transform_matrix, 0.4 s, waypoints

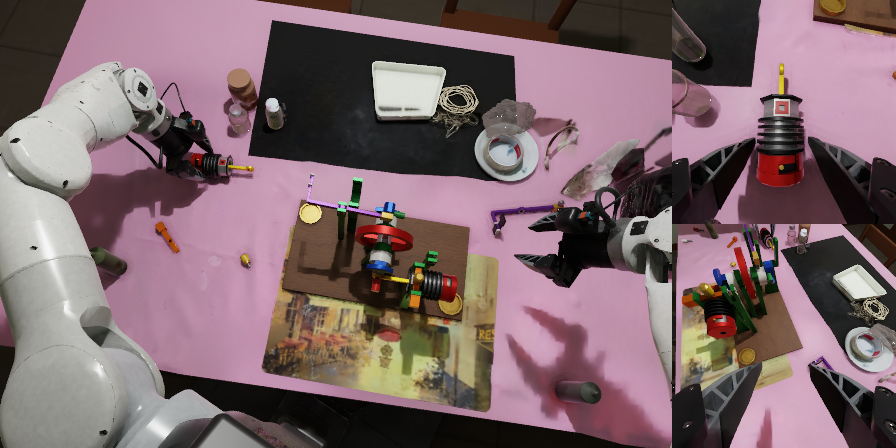R 519 -176 206, -2 54 -84, 100 5 1, 56. L 390 490 33, 11 -37 -92, -89 -45 8, 64. Camera 152 -5 960, 28 17 -95, 53 -85 0
right matrix: -0.047 0.999 -0.023 0.519 0.837 0.052 0.545 -0.176 0.545 0.006 -0.838 0.206; gripper: 0.056
left matrix: 0.447 -0.888 0.108 0.390 -0.810 -0.453 -0.372 0.490 0.379 0.078 -0.922 0.033; gripper: 0.064

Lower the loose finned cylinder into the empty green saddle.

right matrix: -0.047 0.999 -0.023 0.519 0.837 0.052 0.544 -0.176 0.545 0.006 -0.839 0.206; gripper: 0.055
left matrix: 0.446 -0.888 0.111 0.391 -0.811 -0.453 -0.370 0.490 0.378 0.075 -0.923 0.032; gripper: 0.025
